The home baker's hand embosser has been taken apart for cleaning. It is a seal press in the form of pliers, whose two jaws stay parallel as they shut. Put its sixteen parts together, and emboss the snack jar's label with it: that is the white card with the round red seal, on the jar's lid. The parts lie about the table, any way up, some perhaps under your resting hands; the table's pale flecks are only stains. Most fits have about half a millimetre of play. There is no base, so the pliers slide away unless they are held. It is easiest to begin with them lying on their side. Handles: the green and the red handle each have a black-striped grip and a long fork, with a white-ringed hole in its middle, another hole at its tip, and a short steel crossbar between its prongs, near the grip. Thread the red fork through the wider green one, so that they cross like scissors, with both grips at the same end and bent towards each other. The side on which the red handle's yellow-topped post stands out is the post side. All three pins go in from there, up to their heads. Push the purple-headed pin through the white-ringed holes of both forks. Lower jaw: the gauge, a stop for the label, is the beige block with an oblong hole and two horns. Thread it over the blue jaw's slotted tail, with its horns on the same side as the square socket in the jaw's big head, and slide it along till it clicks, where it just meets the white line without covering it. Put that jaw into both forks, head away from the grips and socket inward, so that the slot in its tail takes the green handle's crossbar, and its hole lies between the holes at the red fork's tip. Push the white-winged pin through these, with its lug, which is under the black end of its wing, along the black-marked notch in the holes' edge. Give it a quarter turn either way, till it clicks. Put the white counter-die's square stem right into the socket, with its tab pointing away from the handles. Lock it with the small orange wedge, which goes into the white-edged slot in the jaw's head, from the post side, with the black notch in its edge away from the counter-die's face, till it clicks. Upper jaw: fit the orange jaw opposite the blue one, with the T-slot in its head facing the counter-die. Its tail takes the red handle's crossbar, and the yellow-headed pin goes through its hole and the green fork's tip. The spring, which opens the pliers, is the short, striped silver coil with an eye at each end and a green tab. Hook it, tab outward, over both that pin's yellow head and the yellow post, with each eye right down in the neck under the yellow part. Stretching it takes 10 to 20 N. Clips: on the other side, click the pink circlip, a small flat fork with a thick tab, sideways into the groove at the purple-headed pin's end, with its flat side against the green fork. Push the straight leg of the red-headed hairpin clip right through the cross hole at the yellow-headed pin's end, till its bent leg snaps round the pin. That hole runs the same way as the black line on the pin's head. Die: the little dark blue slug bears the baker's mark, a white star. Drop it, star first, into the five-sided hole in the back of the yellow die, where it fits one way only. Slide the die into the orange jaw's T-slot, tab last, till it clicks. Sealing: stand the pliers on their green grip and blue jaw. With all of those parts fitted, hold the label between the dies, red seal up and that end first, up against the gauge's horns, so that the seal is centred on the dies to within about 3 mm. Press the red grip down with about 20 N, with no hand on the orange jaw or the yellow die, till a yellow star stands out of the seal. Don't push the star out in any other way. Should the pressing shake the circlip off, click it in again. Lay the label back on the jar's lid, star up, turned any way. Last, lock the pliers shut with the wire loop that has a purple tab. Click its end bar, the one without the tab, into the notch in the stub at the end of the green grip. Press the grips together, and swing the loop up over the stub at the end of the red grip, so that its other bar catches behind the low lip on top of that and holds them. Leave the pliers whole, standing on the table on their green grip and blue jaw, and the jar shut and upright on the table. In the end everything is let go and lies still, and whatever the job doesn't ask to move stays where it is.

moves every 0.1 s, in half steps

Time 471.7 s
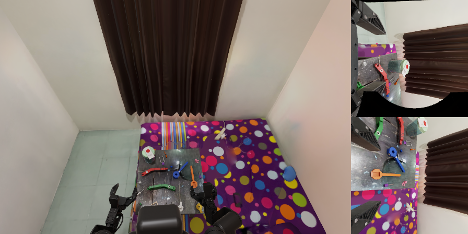C549 R547785357490560580599499513108e577767235 L431784356512528595599498488109e416759211

L520518504491518509487
L543534508483534516487
L549534513482542522473
L554536515480546522479e400510588
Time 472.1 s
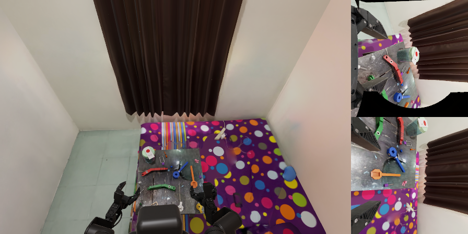C549 R547785357490560580599499513108e577767235 L440792357531543585593506464089e404760221

L560538517480548522470e400508610
L560542519480550524479
L562544516478550524470
L558542519478550526479
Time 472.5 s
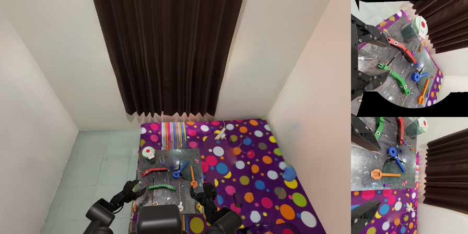C549 R547785357490560580599499513108e577767235 L453803359549563561572510432056e387761246

L560540521480550524477
L558542521480550524485
L556544519478550524491
L554540519480548524500
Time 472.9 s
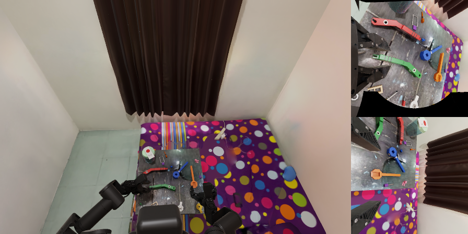C549 R547785357490560580599499513108e577767235 L465813360554579529541505409038e383757276

L544532520486538521500
L540526516488532517500
L525518510491522511500
L515512511495514507500
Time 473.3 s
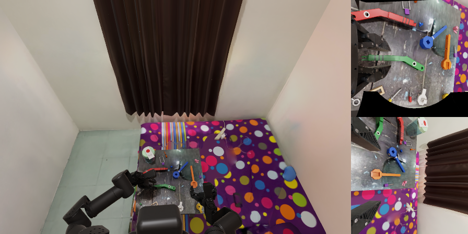C549 R547785357490560580599499513108e577767235 L472818363550586511521500402037e388754294

L506508503496506504500
L504500504
L502500500
hold
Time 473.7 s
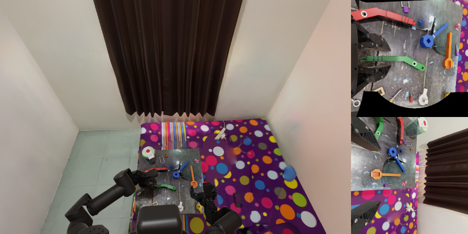C549 R547785357490560580599499513108e577767235 L473819363549587509520500402037e390754296

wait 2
L512520501
L522542502502502500500
L522546500
L518540498
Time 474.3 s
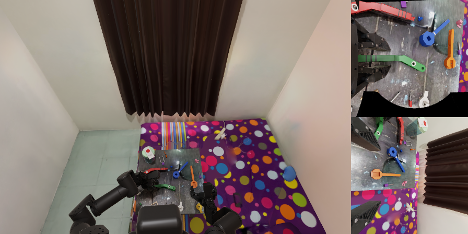C549 R547785357490560580599499513108e577767235 L477825364549587510519501402037e392756296

L512524501
L508518499
L504510500500500500464
L502504498498500500464
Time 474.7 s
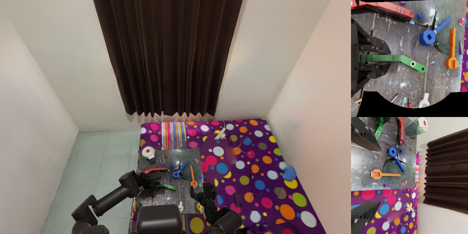C549 R547785357490560580599499513108e577767235 L478828364549587510519500402021e394757297

L500502500498500500475
L500500500500500500486
L500500500500500500485
L498502500500500500485
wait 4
R478506504495488514486 L500474500498500498490
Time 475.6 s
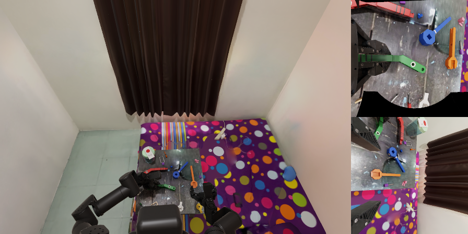C549 R545785356486560579599502515107e578767236 L478828363549587508519499402016e394757297

R455514508489474531486 L502446500498498496490
R457516514487472535473e548486536 L509438511491494485490
R457514516487472537479e556482539 L513448515482490476490
R451520515485468538470 L512458521475486468490
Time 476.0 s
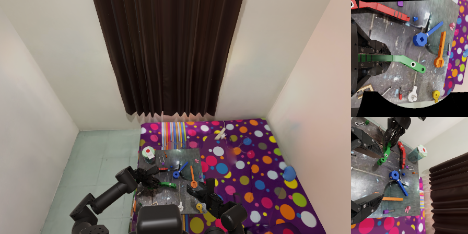C549 R533788358453559566588531535080e585765243 L480818364560580502522486403016e394756298

R447520517486466541478 L520458518470484461490
R441520516484464544469 L518458522468480459490
R441522516484464542478 L520458522468480457490
R441520516484464542471 L520456522466482457490
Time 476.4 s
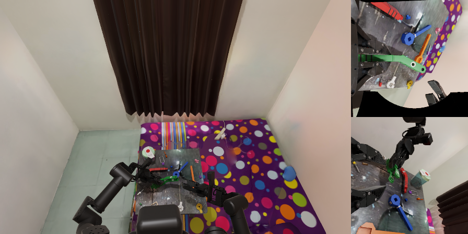C549 R520792360420543542560561551046e591763256 L485809367582558493524456414016e398759298

R439522516484464542480 L518458520466482457490
R439522516484464542487 L518456520466480457490
R437522516484464542495 L518458518464482457490
R443520517485468538500 L520458518466482457490
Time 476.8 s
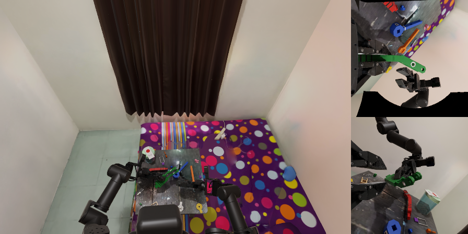C549 R508796362403518514523581554031e589764275 L489800370596527494516429431016e405763298

R445516515487470535500 L520460520468482459490
R445510511490478525500 L515466515473486466490
R443508511493488515500 L511472513477488472490
R456500506499492508500 L507478509484492479490
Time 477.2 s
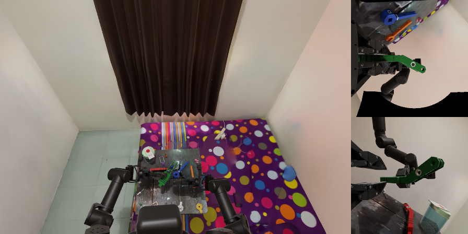C549 R497798363400502500502586550030e581765288 L492794373600504500504415447016e410765298

R472502503499494506500 L505488506489496487490
R488500503 L502490504495498492490
R494502501 L502494502
L502494502
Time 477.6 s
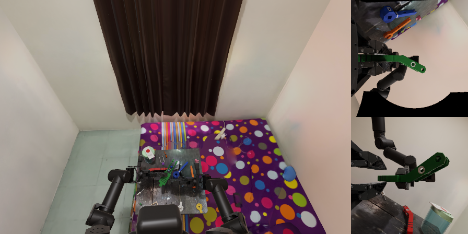C549 R495798363400500498499587550030e579765291 L492793373600500501501413450016e412766298

L502494502
L500494502
L500494502
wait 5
R478500500
R456500498500502500500
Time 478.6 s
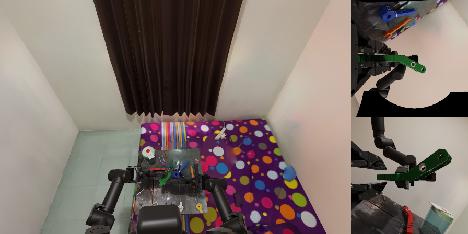C549 R492798364400500499500587550030e577766291 L493792373600500501500413450016e412766298

R451498496
R461498496
R476498498
R484498498
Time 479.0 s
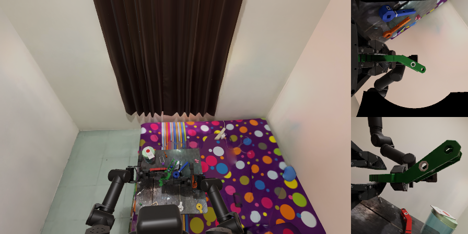C549 R485798364400500499499587550030e574767291 L493792373600500501500413450016e412766298

R492500497500500500469
R496500498500500500469
R500502498500500500479
R500502498500500500484
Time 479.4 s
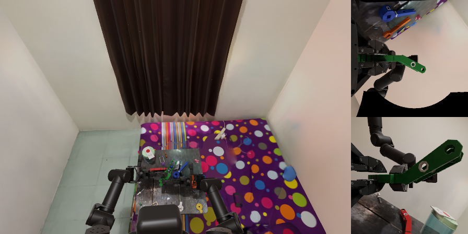C549 R484798364400500499500586550016e574768291 L492793373600500501501413450016e412766298

R500500498500500500484
R500500498500500500484
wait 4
L500500500500500500514
L500500500500500500509
L500500500500500500507
hold
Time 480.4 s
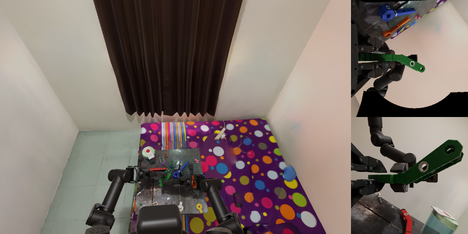C549 R484798363400500499500586550016e574768290 L493792373600499501500413450024e412766298

hold
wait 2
L476502500
L452502498
L438504500
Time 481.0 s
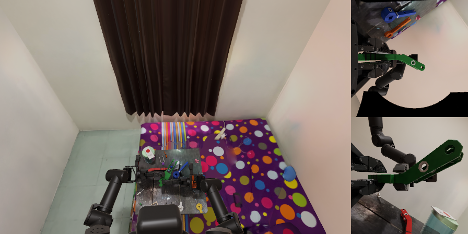C549 R484798363400500499499586550016e573768290 L487792373600499501499413450024e409765297

L440504502
R491508495483508492490 L437506494506492520500
R485516491468516483490 L432510486513486535500
R483514490464520483490 L426502477516484541500
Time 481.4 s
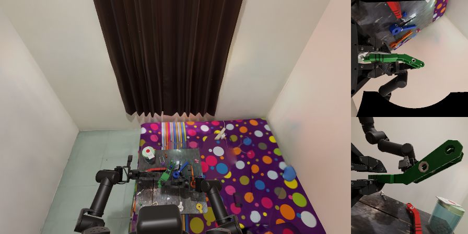C549 R482801362401510506511593536016e571770287 L473793372598516509518418445024e399764290

R483512492464520483490 L423508475516484545500
R481514490460522480490 L419504473518484546500
R481514492456526478490 L417506474518482546500
R479514490452528478490e437522466 L417504472518482546500
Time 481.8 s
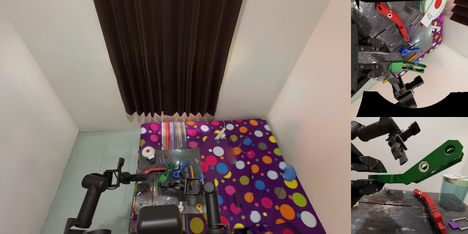C549 R478805360405526514528595511016e560775282 L459795368587543523547435441024e390763277

R479520488445530475490e462516457 L417506472517482549500
R478536478437530470490e471514450 L417506472517482549500
R471540465429530466490e465514447 L415504474519482548500e464478437
R466538455427530467490e457514450 L419504473516484547500e466474441
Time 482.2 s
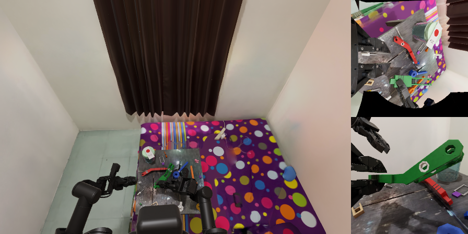C549 R476809361416550521543585470016e553777275 L439796363559568543577469444024e384761263

R463534451429528470490e452510460 L421506471514484547500
R460524458441524475490 L437506476514486539500
R465518473452522476490 L450504481511490529500
R468514483456522478490e488496525 L466506485506494520500e481480474
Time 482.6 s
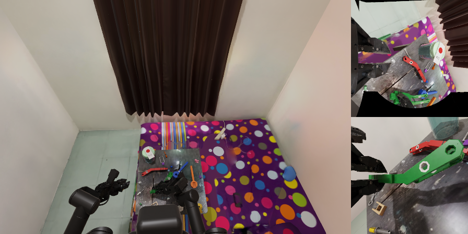C549 R470816354432572509547553429016e544778272 L426796360536576555586495450024e381759255

R470516485456520476490e496492545 L477504488503496514500e480478482
R475516486460518476490 L487502493501498508500
R475514488462518477490 L498502496
R477514490464518479490e492482565
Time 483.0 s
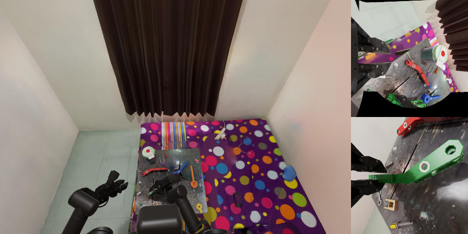C549 R465820350445583493540520411016e542776282 L424797359531577556587500451024e379756253

R479514492468516481490e499476572 Le482480498
R487520495476510484490 Le478476496
R492526499483508488490 L496506496
R498528500491504493490 L500504496
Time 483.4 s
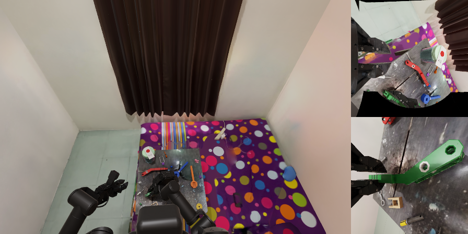C549 R462825349452586484534501406016e541773291 L424796359531576556587500451024e376753253

R498526500e518490524 L500504498
R500520502e529490527 Le484480498
R511516505 Le480474498
R504506504 L496506496
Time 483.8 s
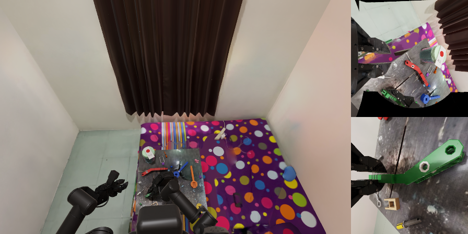C549 R462828349452586483534500406016e544772294 L424796359531576557587500451024e374751253

R502504504 L500504496
R502504504 L500504496
R502504502 L500504496
R502504502
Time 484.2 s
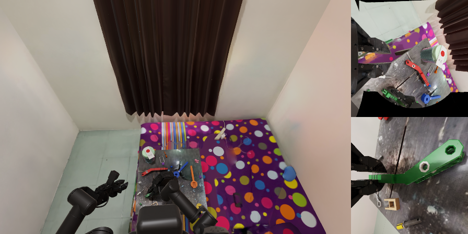C549 R462828349452586483534500406016e544772295 L424797359531577556587500451024e374750253

R502504502
R502502502
R502504502
R502504502
hold
R502502502
R502502502
hold
R502502502500502498514
R502502502500502498513
R500502500500500500511
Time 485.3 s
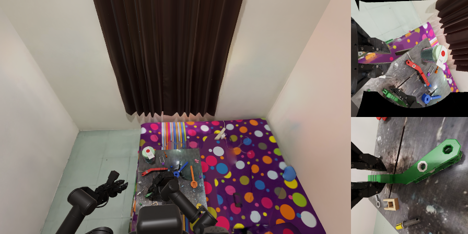C549 R462828349453587483534500406025e544772295 L424797359531577556587500451024e374750253

R500500500500500500505
hold
hold
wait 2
R512472503
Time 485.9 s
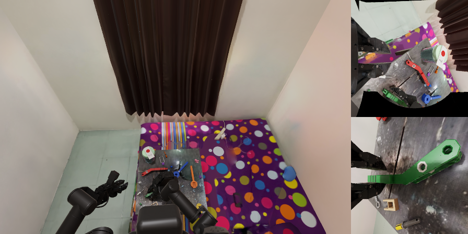C549 R462828349453587483533500406028e544772295 L424797359531577556587500451024e374750253

R527446508500498500500
R525420512508488499500
R521404508514478499500e573450576
R514390501520464496500
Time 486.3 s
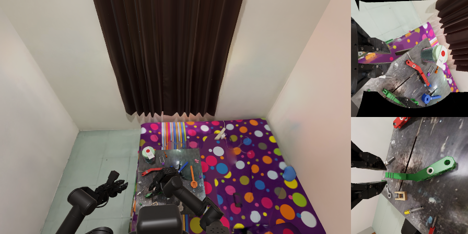C549 R467811348456588481544503410028e554765304 L424797359531577556587500451024e374750253

R512382499523456492500
R508378495526452494500e550390602
R510378501530450493500
R511402511529450491500
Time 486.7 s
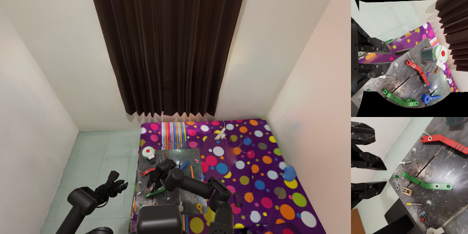C549 R468788346466592482573514433028e563746322 L424797359531577556587500451024e374750253

R507426513528450493500e513404555
R510444519528450493500
R510452523527448491500
R508462521525446492505e497428530
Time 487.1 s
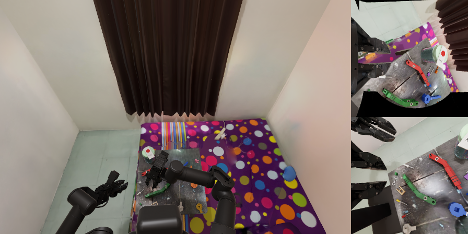C549 R470777349476596489593520469028e564730330 L424797359531577556587500451024e374750253

R509468527527446491505
R509476531528446493500
R507484530528446493500
R507490530525448492500e488438517
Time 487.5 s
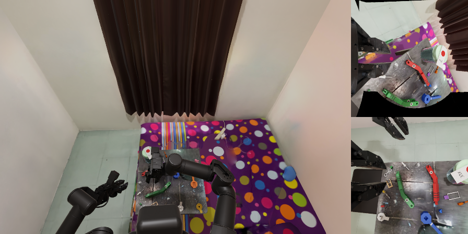C549 R471774354483599500598517513032e562720334 L424797359531577556587500451024e374750253

R505494530525446492500e485432515
R509496537527446491500
R505502536527446491500
R503508536526448494500
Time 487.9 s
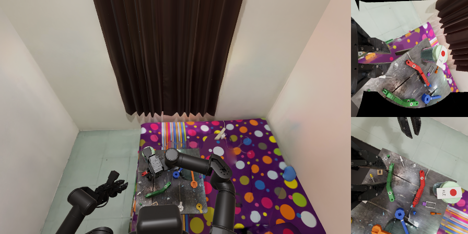C549 R473774361486598513585505553032e558711336 L424797359531577556587500451024e374750253

R503514534524448494500e482460506
R506522538525448492500e484472505
R510526545527444489500
R504536540524448494500
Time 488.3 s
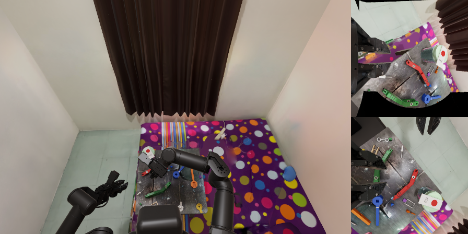C549 R474780370484595527556487581032e556709337 L424797359531577556587500451024e374750253

R499540536522452496500
R497562536520450494500
R496578543520450494500e522512496
R498600548520448494500e532496495
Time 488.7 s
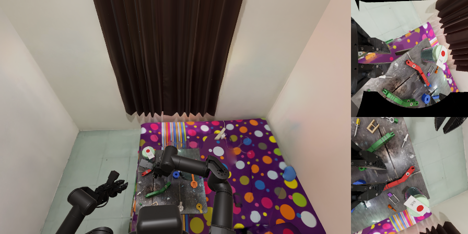C549 R473792380476591534528472592032e557716336 L424797359531577556587500451024e374750253

R512614559523446490500e532498495
R517610551519450490500
R517600537515458491500
R519566528511476491500
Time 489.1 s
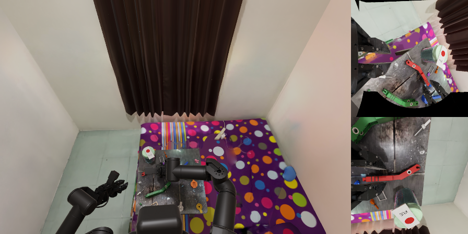C549 R474811390469587538497459591032e560716335 L424797359531577556587500451024e374750253

R512542519506488495500
R501518508502494500500
R504508500
hold
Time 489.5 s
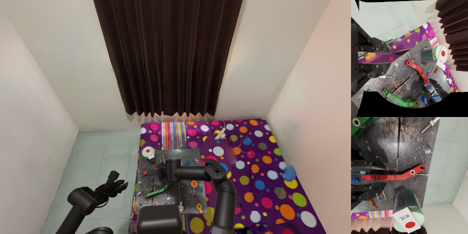C549 R475814392468587539492457590032e560718335 L424797359531577556587500451024e374750253

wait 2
R495522507
R490544517
R489548515
R489540511
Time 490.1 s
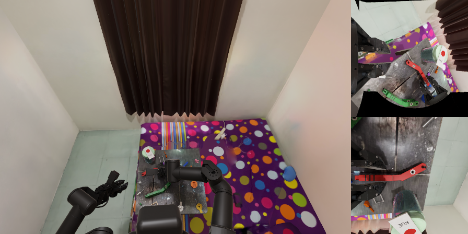C549 R473821395468587539493457590032e556721335 L424797359531577556587500451024e374750253

R491526509
R494518505
R496508502500500498467
R498502500500500498467
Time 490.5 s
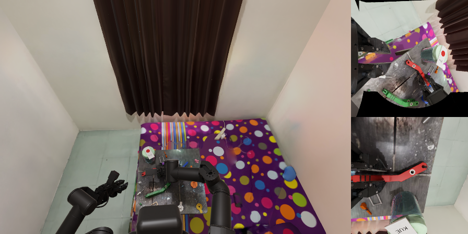C549 R472824396469587538492457590019e554723334 L424797359531577556587500451024e374750253

R498500500500500500477e504510498
R500500500500500500484e506510497
R500502498500500502484
R500500498500500500484
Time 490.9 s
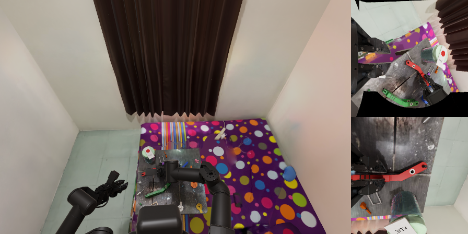C549 R472824396469587539492457590016e554724334 L424797359531577556587500451024e374750253

hold
hold
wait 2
R500474496496502504490
R502446496493504507490
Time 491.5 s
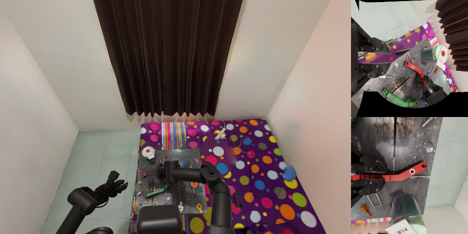C549 R473822394468588536493460591016e556724334 L424797359531577556587500451024e374750253

R504444502489510515490
R502458500484514522490
R509476491476518526490
R509482487473520531490
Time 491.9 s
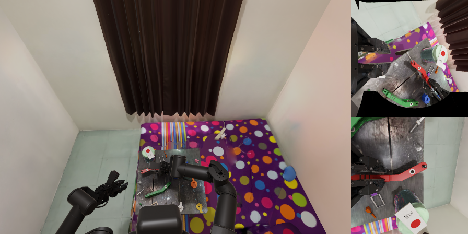C549 R474815392458586528509474596016e564722333 L424797359531577556587500451024e374750253

R513482487469522533490
R515482487465524535490
R517480488465528535490
R519480488465528537490e549538467
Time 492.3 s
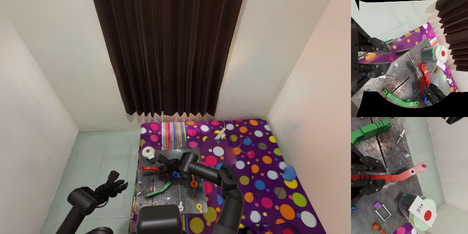C549 R476811388440579515529504596016e574727328 L424797359531577556587500451024e374750253

R517480486464528540490e545540464
R517482486462530540490
R519482486463528538490
R519482486465526537490
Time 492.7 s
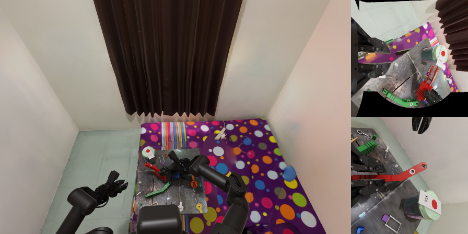C549 R478807383422562508540540582016e582733321 L424797359531577556587500451024e374750253

R521484486463528536490
R521484486463528536490
R521482486463528538490
R521484486463528538490
